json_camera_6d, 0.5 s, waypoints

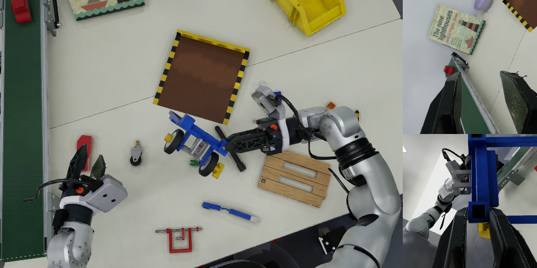R 46 20 785, -97 21 -14, -18 -19 97, 18. L -195 38 789, 7 -84 54, 52 49 70, 36. Camera 947, 0 -34 -94
{"right": {"position": [0.046, 0.020, 0.785], "rotation": [-0.179, -0.959, -0.219, -0.183, -0.187, 0.965], "gripper": 0.018}, "left": {"position": [-0.195, 0.038, 0.789], "rotation": [0.850, -0.232, -0.473, 0.522, 0.489, 0.699], "gripper": 0.036}}

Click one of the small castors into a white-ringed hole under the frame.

{"right": {"position": [0.046, 0.020, 0.784], "rotation": [-0.177, -0.960, -0.218, -0.185, -0.185, 0.965], "gripper": 0.000}, "left": {"position": [-0.214, 0.051, 0.821], "rotation": [0.602, -0.579, -0.551, 0.796, 0.380, 0.470], "gripper": 0.037}}
